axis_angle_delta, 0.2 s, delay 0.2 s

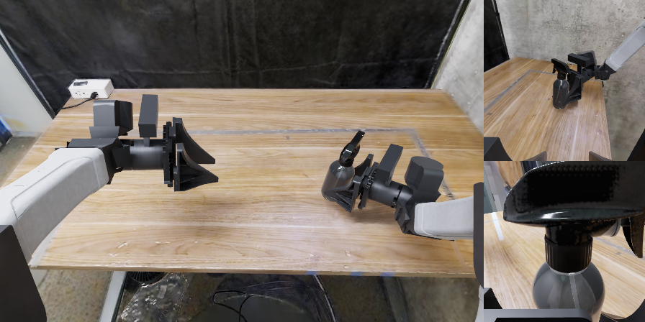R 485 -201 60, 58 80 -16, 81 -59 -3, 56. L 414 92 205, 18 -97 -16, -98 -19 7, 50. Camera 34 21 635, 69 1 -73, 1 -100 -1

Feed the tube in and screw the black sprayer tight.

right position: 3.1 -6.6 -0.2; rotation: -0.12 0.00 -0.99 14.6; gripper: 1.5
left position: 0.3 0.7 0.9; rotation: 0.66 -0.37 0.65 5.5; gripper: 5.0
